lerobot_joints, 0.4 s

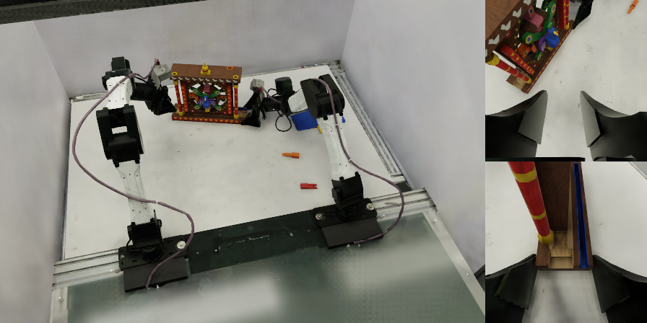R joints 8 139 81 28 -61 -27, 509 -95 21, 30 92 -24, 95 -31 1, 72. L joints 0 113 100 -52 60 62, 440 176 200, 21 -86 -46, -97 -24 0, 46. Camera -595 162 1148, 61 -14 -78, -22 -98 0
{"right_j1.pos": 8.1, "right_j2.pos": 138.6, "right_j3.pos": 81.4, "right_j4.pos": 27.9, "right_j5.pos": -61.1, "right_j6.pos": -26.7, "right_grip.pos": 85, "left_j1.pos": -0.3, "left_j2.pos": 113.4, "left_j3.pos": 100.3, "left_j4.pos": -52.1, "left_j5.pos": 59.8, "left_j6.pos": 61.7, "left_grip.pos": 54}

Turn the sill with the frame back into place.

{"right_j1.pos": 9.0, "right_j2.pos": 134.4, "right_j3.pos": 72.6, "right_j4.pos": 34.8, "right_j5.pos": -56.1, "right_j6.pos": -22.6, "right_grip.pos": 37, "left_j1.pos": -0.3, "left_j2.pos": 113.4, "left_j3.pos": 100.3, "left_j4.pos": -52.1, "left_j5.pos": 59.8, "left_j6.pos": 61.7, "left_grip.pos": 54}
